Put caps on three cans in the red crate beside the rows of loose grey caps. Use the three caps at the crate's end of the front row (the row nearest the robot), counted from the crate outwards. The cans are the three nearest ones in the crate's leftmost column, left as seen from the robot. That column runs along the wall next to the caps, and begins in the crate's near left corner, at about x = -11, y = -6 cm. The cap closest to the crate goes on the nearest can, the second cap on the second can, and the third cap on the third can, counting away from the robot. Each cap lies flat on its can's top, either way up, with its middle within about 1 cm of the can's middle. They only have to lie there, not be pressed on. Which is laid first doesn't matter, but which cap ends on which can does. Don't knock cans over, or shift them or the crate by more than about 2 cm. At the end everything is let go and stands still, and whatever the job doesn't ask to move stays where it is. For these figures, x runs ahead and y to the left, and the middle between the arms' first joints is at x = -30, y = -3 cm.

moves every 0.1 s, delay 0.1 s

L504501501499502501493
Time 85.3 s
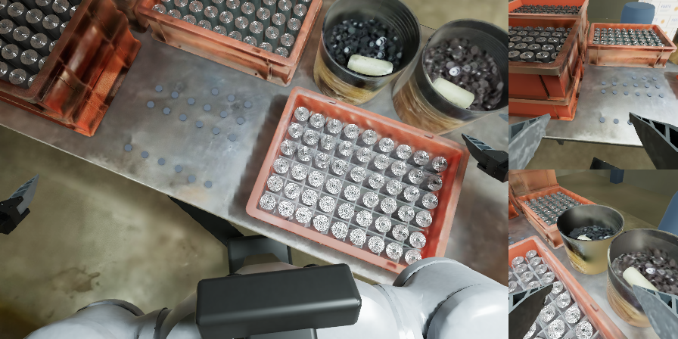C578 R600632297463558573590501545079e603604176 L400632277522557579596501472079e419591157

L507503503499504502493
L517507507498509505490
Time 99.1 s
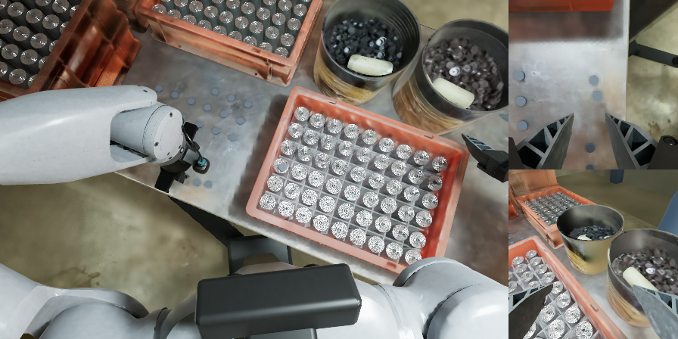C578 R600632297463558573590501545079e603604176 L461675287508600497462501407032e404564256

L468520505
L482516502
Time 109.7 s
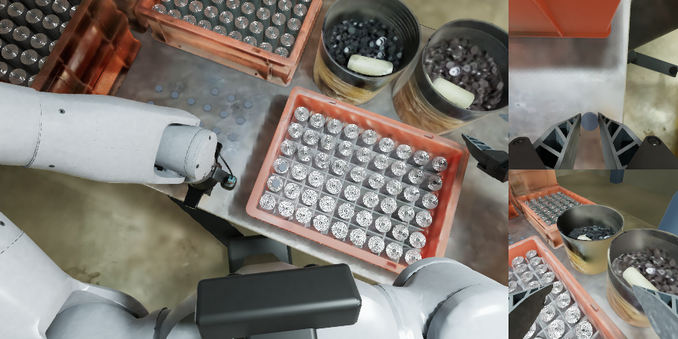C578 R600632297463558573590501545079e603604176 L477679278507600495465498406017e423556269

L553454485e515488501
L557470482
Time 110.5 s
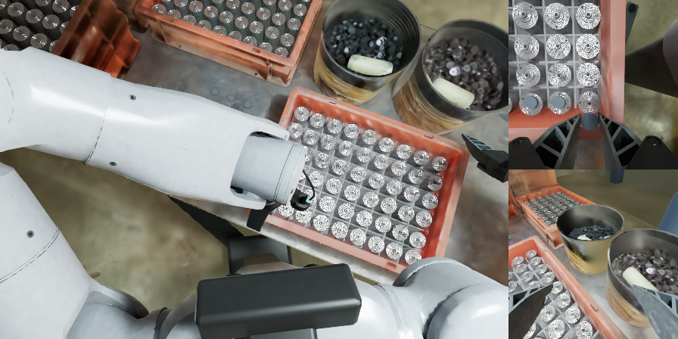C578 R600632297463558573590501545079e603604176 L507663268508600496463500407017e441550274

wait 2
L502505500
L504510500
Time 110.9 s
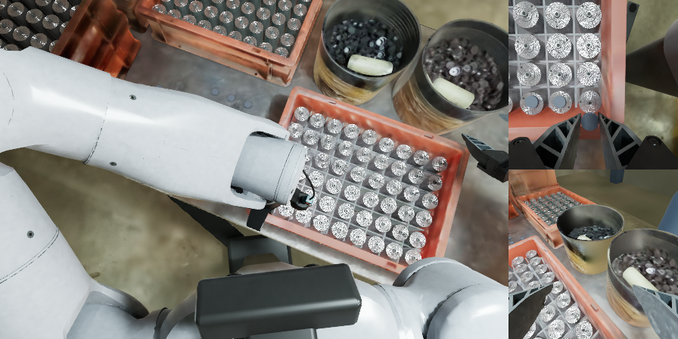C578 R600632297463558573590501545079e603604176 L507663269508600497463500407017e441550274

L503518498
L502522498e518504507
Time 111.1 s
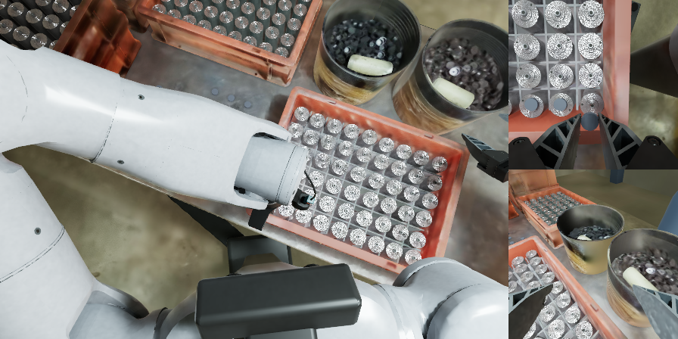C578 R600632297463558573590501545079e603604176 L508665269508600497463500407017e443552275

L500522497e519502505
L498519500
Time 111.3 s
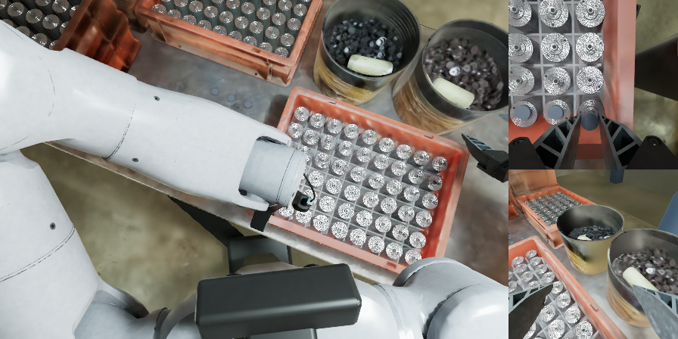C578 R600632297463558573590501545079e603604176 L509670268509600497463500407017e446553277

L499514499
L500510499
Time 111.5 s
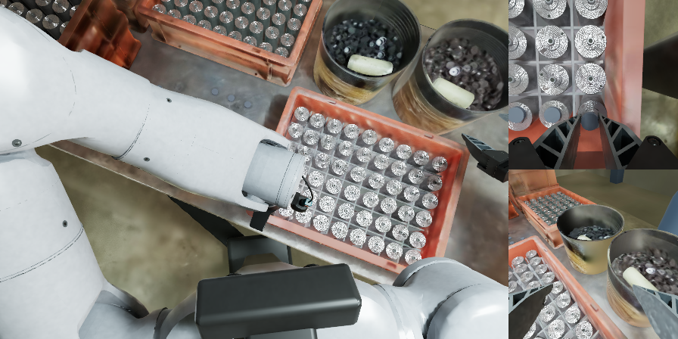C578 R600632297463558573590501545079e603604176 L508673268508600497463500407017e448554278

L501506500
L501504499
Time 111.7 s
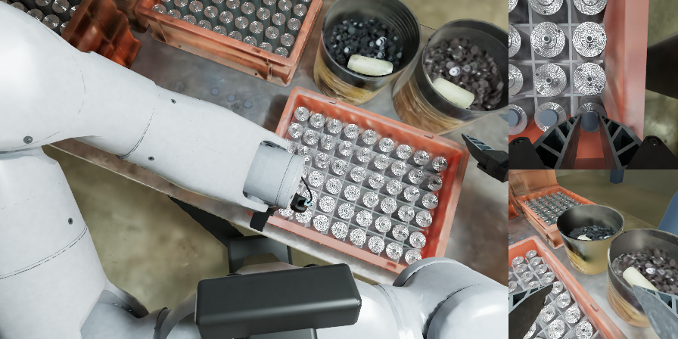C578 R600632297463558573590501545079e603604176 L508675268508600497463500407017e449555279

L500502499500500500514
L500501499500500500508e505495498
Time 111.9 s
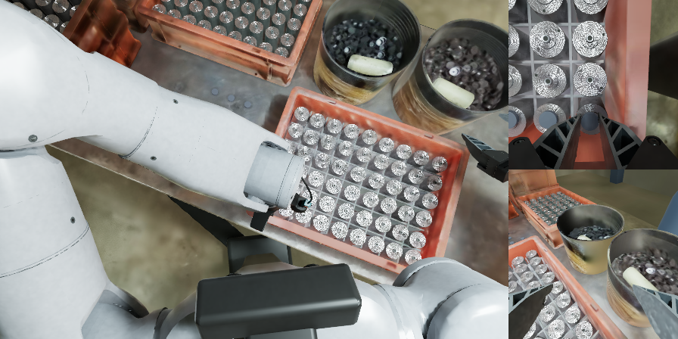C578 R600632297463558573590501545079e603604176 L508676268508600497463500407019e450556279

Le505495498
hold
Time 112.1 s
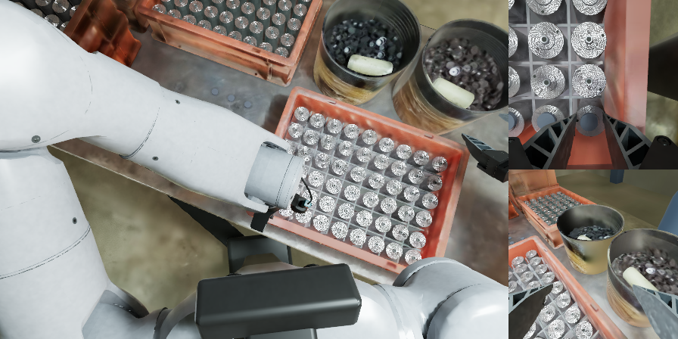C578 R600632297463558573590501545079e603604176 L508676268508600496463500407025e450555279

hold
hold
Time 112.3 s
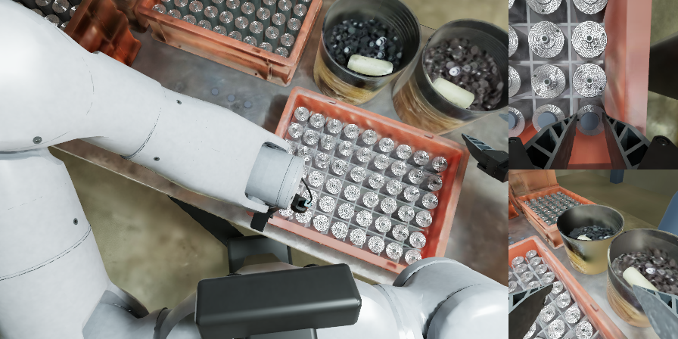C578 R600632297463558573590501545079e603604176 L508676268508600497463500407025e451555279

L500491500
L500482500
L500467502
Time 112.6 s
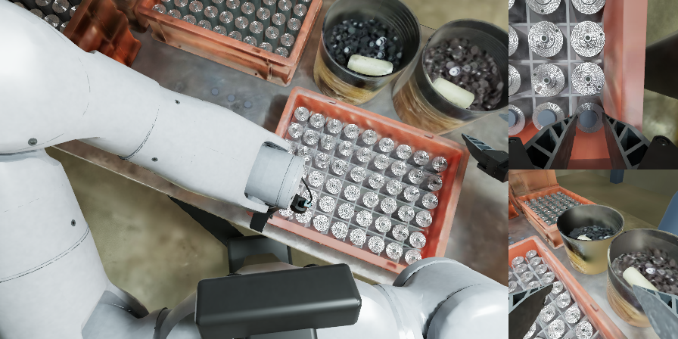C578 R600632297463558573590501545079e603604176 L508674268508600496463499407025e450553277

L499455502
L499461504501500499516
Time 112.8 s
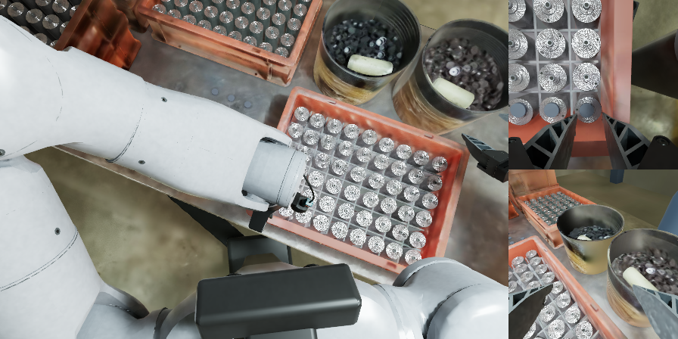C578 R600632297463558573590501545079e603604176 L507667268507600496463499407025e447549274

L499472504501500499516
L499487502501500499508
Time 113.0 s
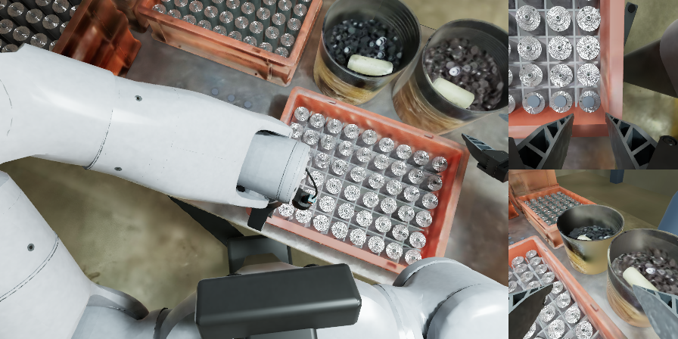C578 R600632297463558573590501545079e603604176 L507659268508600496463499407035e444544270

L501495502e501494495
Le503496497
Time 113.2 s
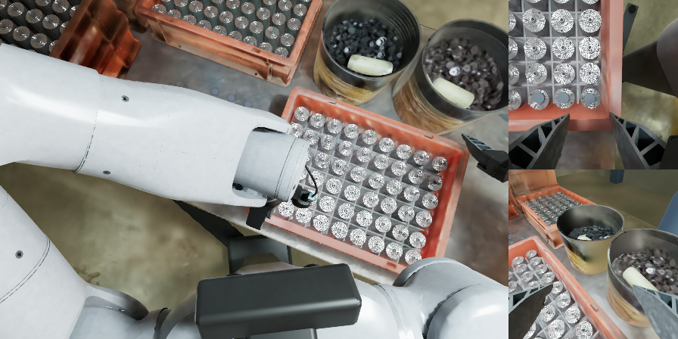C578 R600632297463558573590501545079e603604176 L507657269509600497463500407040e443542268

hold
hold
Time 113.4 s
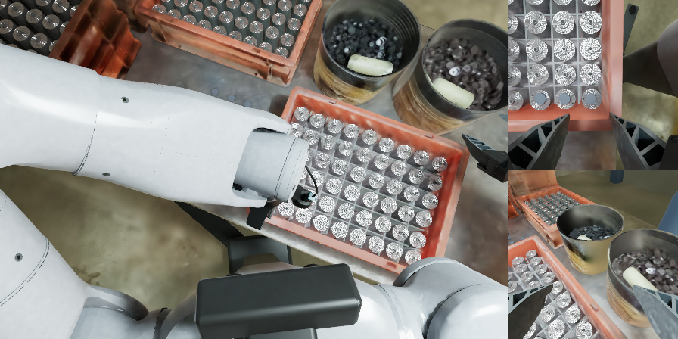C578 R600632297463558573590501545079e603604176 L507657269509600497463500407040e443542268

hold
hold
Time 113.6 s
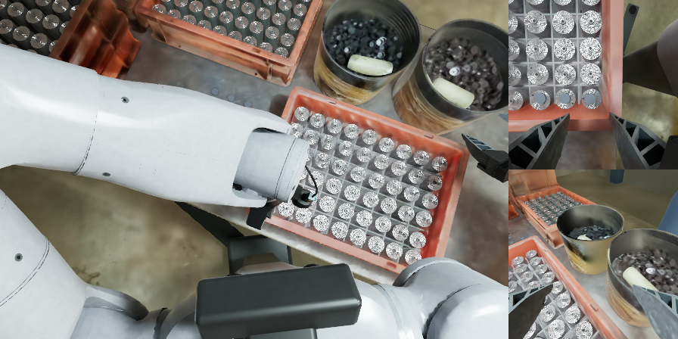C578 R600632297463558573590501545079e603604176 L507657269509600497463500407040e443542268

hold
hold
